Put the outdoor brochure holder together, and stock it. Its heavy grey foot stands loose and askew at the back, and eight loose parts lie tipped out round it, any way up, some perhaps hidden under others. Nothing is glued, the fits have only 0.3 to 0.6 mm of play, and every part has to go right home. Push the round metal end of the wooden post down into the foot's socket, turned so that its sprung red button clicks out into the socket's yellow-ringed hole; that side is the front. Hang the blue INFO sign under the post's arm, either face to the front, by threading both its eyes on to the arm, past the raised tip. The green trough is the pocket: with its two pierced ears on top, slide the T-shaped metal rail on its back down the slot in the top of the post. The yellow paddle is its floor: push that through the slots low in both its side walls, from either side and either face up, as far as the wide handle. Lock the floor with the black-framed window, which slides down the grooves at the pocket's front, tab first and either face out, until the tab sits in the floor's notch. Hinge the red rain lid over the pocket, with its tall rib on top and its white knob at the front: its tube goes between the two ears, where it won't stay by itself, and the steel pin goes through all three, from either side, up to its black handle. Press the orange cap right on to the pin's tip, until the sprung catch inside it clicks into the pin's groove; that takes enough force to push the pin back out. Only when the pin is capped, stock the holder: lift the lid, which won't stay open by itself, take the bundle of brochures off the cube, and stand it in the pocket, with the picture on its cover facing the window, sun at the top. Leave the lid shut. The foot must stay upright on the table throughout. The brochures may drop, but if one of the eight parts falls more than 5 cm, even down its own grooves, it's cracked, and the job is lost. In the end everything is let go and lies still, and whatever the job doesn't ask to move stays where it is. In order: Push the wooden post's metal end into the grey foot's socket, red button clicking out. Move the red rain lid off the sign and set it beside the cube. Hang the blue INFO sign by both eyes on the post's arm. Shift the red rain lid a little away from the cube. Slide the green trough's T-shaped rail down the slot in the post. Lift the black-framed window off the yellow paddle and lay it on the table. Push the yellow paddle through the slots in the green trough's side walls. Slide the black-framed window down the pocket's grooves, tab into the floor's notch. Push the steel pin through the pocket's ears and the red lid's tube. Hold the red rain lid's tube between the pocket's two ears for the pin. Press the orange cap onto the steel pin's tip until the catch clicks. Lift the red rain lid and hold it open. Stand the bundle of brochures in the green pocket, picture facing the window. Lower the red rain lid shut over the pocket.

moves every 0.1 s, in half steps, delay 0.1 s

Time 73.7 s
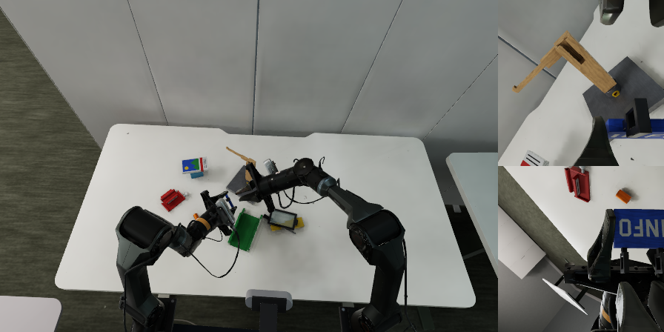C558 R496710351416555495545563437016 L487728358552537576547562437055

hold
R505492522508498499500 L489490521500494498490
R511484541516498501500 L479480541498486496490
R514474559526496504500 L468470560497480492490
R514476567530496506500 L464464566496478492490
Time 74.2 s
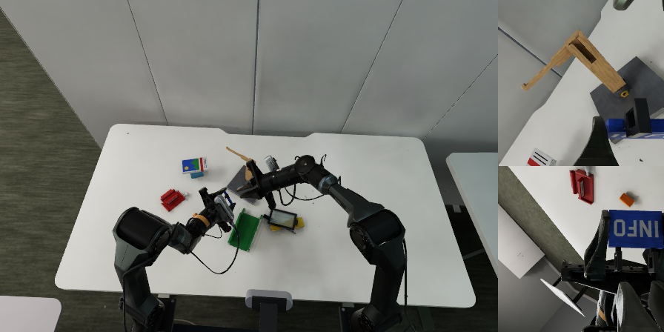C558 R497708354416555496546566441016 L485726361550536579551561439055

R512478569530494506500 L458462569495476490490
R507488550522496503500 L469476548496482494490
R507496552522496501500 L467474546496482492490
R508502558524494500500 L459466551497480490490
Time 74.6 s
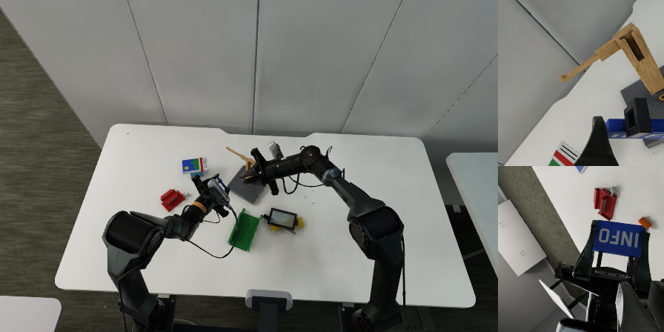C558 R499705363415552502545575451016 L480720370543535583559558445055

R510506567530494500500 L454456559497476488490
R509506554522496501500 L465468544497482492490
R512514555524496498500 L462466540497482492490
R514520561526494498500 L457460543499480490490
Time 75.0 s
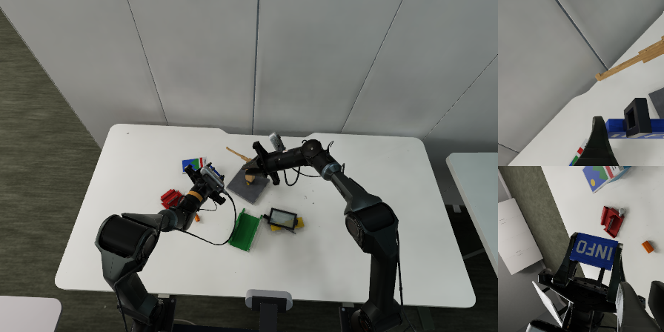C558 R501705373415551507546581464016 L473714379536533587568555452055

R519524571532494498500 L451450551499476486490
R516520555524496496500 L462462538499482488490
R518522555524496496500 L462460536499482488490
R520526563526496496500 L456454539501480488490
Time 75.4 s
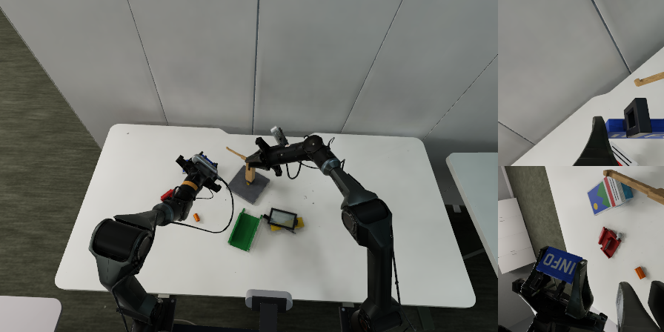C558 R504708382415551511548585477016 L467707386528530591576551460055

R525532571532496494500 L449444543501478486490
R522528555524498494500 L462458532501482488490
R523530553524498494500 L462458532501482486490
R528532560528496494500 L458454537501480484490
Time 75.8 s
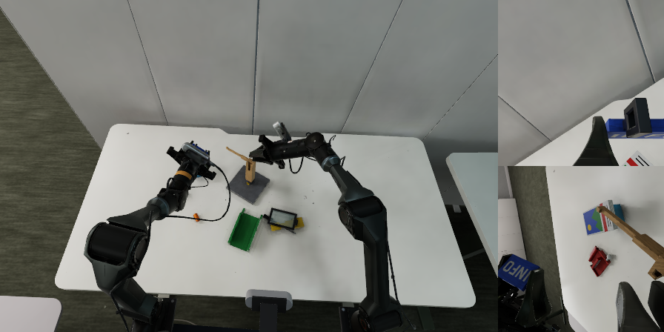C558 R507713391416552515551586489016 L460699392520527594583546469055

R532536568532496492500 L451442543503478482490
R527528552524498494500 L462456532503484486490
R525526545520498495500 L463468542497482484490
R523524543522498495500 L462478557493478482490
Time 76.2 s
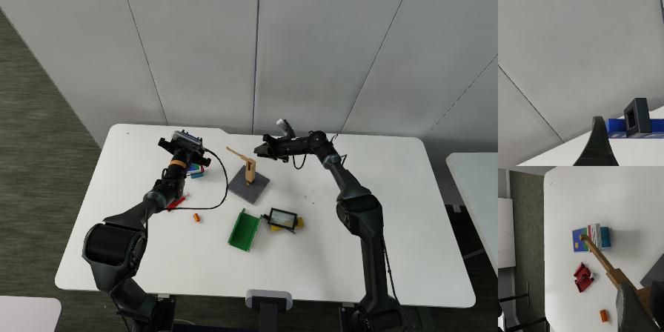C558 R512718399417552520553585501016 L454691398512523596589540479055

R518522537520498495500 L465486556493478484490
R514516525512500495500 L483528553483484489490
R507508516508500497500 L501564550473492492490
R503502512 L511580549468496494490
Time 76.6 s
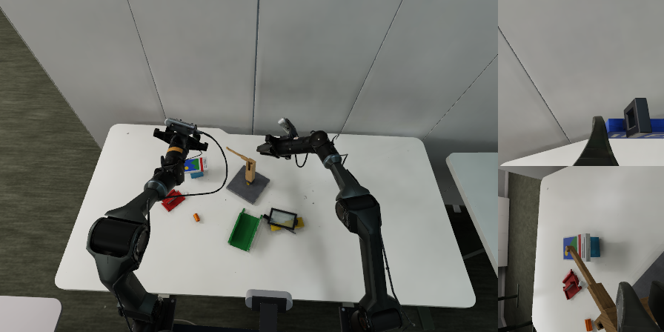C558 R514721403418552522555583508016 L449689406504526597594531488055

R503500510 L523588541466502496490
R503502510 L530590532468508498490
R503504508 L538594526468510498490
R503502508 L531570516476510498490
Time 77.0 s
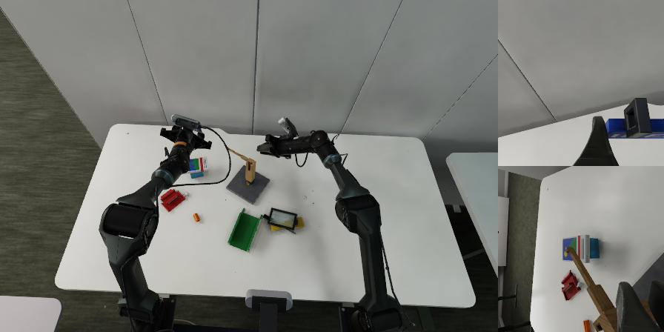C558 R514721403418552523555583509016 L451702413504541591595526484055

R500500506 L535568512476512498490
L541572511474516496490
L545578511472520496490
L552584505470522494490
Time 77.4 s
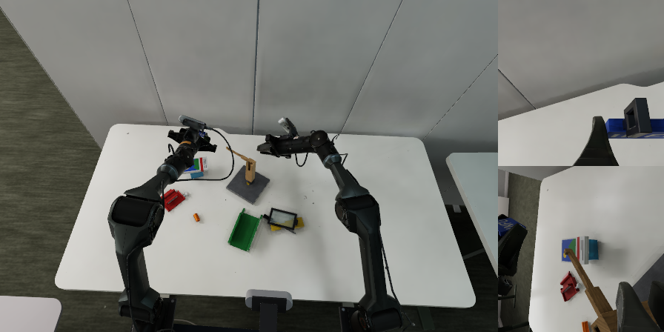C558 R514721404418552523555583510016 L456713415510552585594522475055

L556586502469526492490
L552574499473524492490
L552564497477524489490
L548552495479524489490
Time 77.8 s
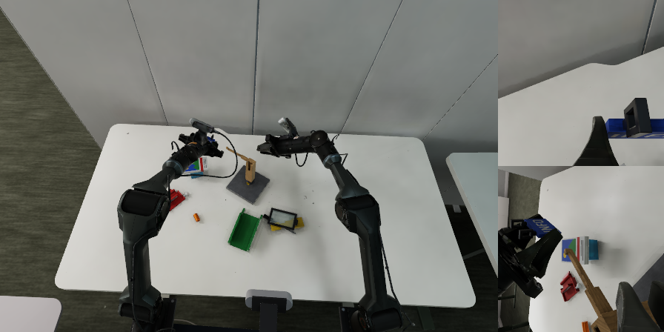C558 R514721404418552523555583510016 L464725415522564574591514461055

L542544493483522491490
L536538494486520493490
L526528494490514495490
L524522494492512495490
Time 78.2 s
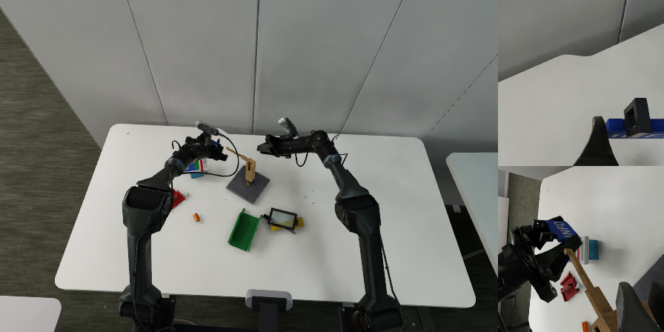C558 R514721404418552523555583510016 L470731415531568566588506452055

L524518492494510494490
L524516492494510494490
L526516492494510494490
L524516492494510496490
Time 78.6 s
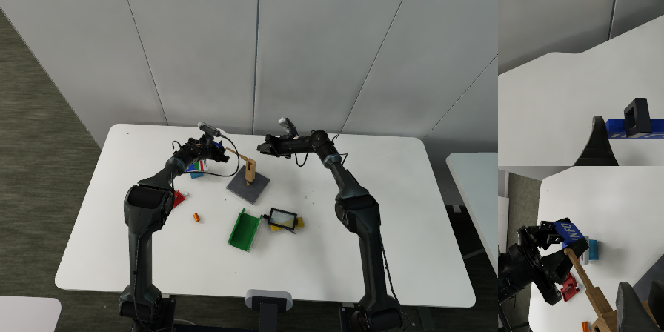C558 R514721404418552523555583510016 L472733414535569563586503449055

L520514493494508496490
L517512491496506498490
L517510491
L519508491
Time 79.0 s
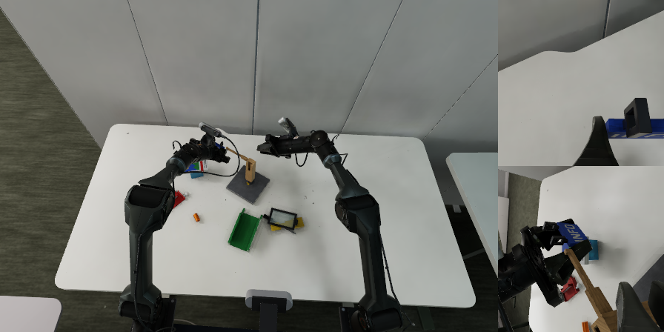C558 R514721404418552523555583510016 L473734414537570562585501448055

L517510491
L513510491
L512510493
L510508493
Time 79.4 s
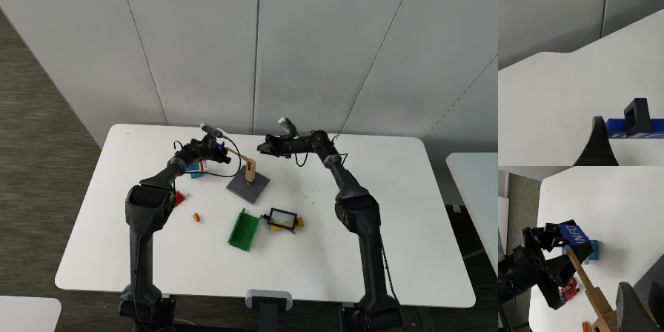C558 R514721404418552523555583510016 L474734413537570561585501447055

L510508493
L510508493
L508508496
L504506496
L504506496
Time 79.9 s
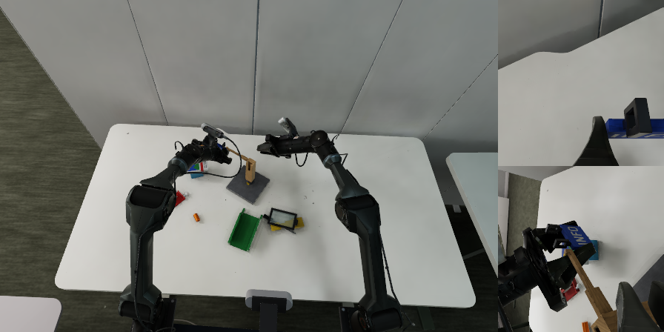C558 R514721404418552523555583510016 L475734413538570561585501447055

L502504498
hold
hold
hold
